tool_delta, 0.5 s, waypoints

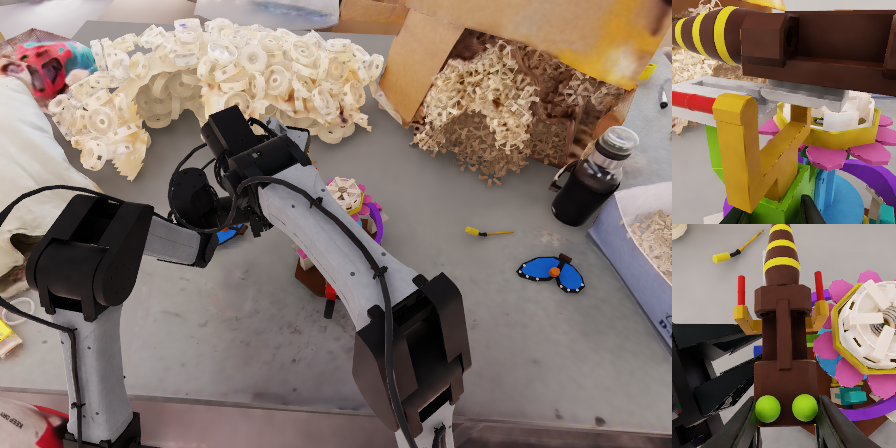R -76 525 462, 12 77 63, 98 1 -20, 30. L -79 606 521, 97 0 25, 25 0 -97, 23. Camera 761, 0 80 61, 100 0 0

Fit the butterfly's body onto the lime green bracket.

R497499507499499499490 L500500499500500500497
